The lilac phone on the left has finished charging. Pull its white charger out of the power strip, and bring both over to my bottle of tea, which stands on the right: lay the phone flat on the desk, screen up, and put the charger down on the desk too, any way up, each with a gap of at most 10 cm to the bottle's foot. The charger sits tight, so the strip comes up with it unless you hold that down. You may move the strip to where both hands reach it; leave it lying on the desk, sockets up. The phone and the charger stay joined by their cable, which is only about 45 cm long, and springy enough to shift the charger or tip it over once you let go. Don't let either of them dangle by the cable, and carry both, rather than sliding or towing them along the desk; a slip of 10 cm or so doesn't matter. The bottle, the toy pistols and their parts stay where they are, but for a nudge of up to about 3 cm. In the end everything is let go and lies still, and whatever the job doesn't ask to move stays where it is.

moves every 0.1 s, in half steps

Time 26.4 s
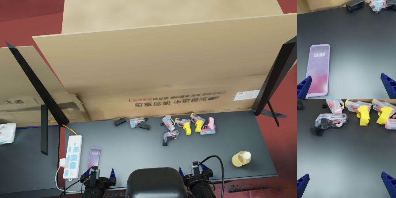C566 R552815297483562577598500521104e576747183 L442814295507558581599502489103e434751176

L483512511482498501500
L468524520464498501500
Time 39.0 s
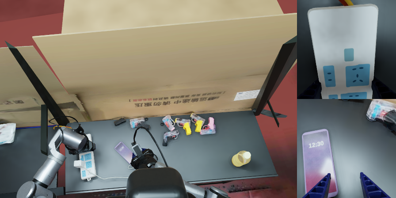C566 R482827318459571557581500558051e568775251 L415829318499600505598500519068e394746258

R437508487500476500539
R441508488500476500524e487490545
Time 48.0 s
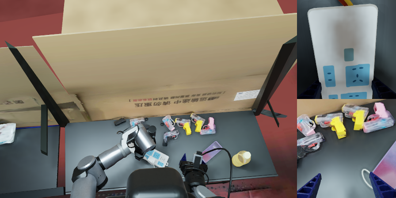C566 R555815309504559581599508489070e600756213 L493837319495600502549500587068e443757281

R429490479510448501500
R427492479510448501500
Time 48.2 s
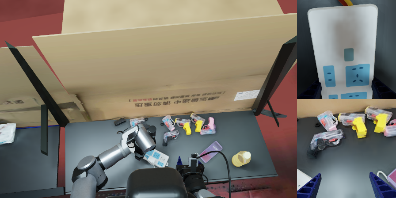C566 R547814307488555583599509509070e605751214 L493837319495600502549500587068e443757281

R425494480512446499500
R423500478510446499500
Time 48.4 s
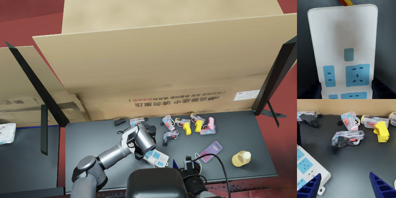C566 R538814305471552581595508529070e609748216 L493837319495600502549500587068e443757281

R421502480512446499500
R419502480512446499500e514496531
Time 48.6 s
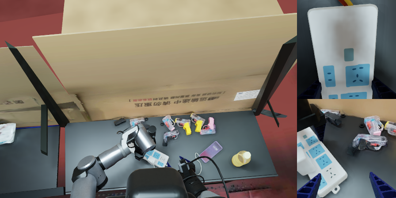C566 R530814303455548575587506548070e611747220 L493837319495600502549500587068e443757281

R421508480512446499494
R421506482512448501494
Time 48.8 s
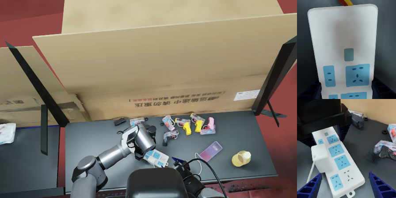C566 R521814301441545567576503565067e612747224 L493837319495600502549500587068e443757281

R435506485510454499495
R445502488508462501500
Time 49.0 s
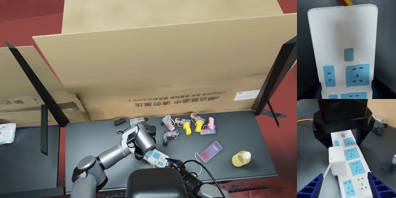C566 R514815299431543558565501576065e613748230 L493837319495600502549500587068e443757281

R470502494506480500500
R492502497502494500500
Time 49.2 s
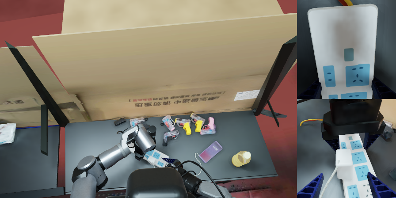C566 R512815299428542555561500580064e613748233 L493837319495600502549500587068e443757281

hold
hold
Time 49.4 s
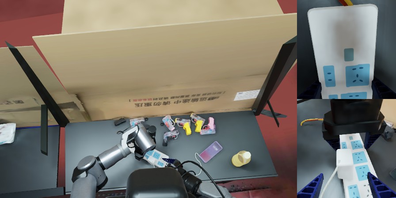C566 R512815299428542555560500580064e613748233 L493837319495600502549500587068e443757281

hold
R485514509
R470532520
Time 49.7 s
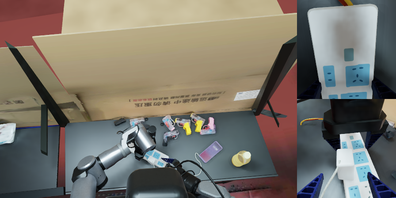C566 R510817300428542555560500580064e611750234 L493837319495600502549500587068e443757281

R464534525
R466532526
